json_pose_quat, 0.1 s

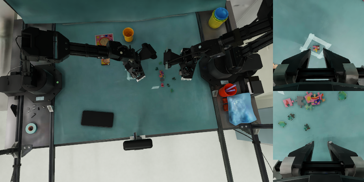R -3 -267 41, 0 0 -100, 99 -15 0, 33. L 17 -9 28, -1 -2 -100, -87 -49 1, 30. Camera -271 -8 861, 21 -1 -98, -10 -100 -1
{"right": {"position": [-0.003, -0.267, 0.041], "rotation": [0.001, -0.757, -0.653, -0.003], "gripper": 0.033}, "left": {"position": [0.017, -0.009, 0.028], "rotation": [0.008, 0.864, -0.504, 0.002], "gripper": 0.030}}

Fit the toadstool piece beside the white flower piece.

{"left": {"position": [0.018, -0.007, 0.019], "rotation": [0.009, 0.866, -0.500, 0.002], "gripper": 0.031}}
